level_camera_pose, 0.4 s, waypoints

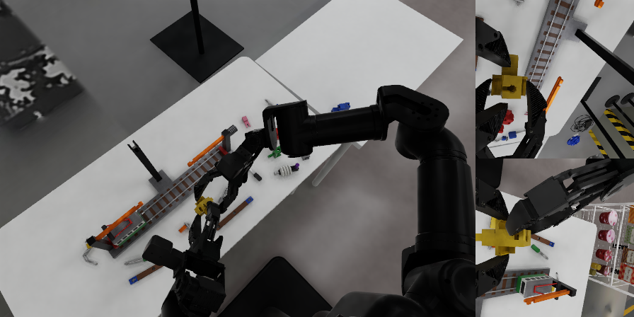R -92 814 200, -58 62 -53, -74 -12 66, 46. L -93 796 178, -9 61 79, 58 -61 54, 45. Camera 1053, 0 92 39, 100 0 0
R477703300442562447426488566046 L477699295491561579558439554045

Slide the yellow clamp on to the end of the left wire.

R477703300442562447426488566000 L477700297491561579558439553045
